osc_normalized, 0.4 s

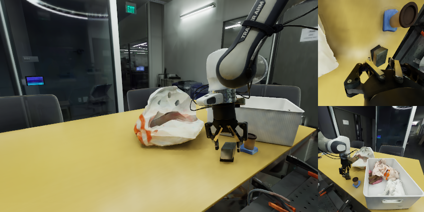R 334 112 48, -22 -2 -98, -87 -45 21, 65. Camera 2 560 341, 86 -45 -25, -46 -89 -1

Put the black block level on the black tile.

[0.115, 0.005, 0.548, 0.000, 0.000, 0.000, -0.64]
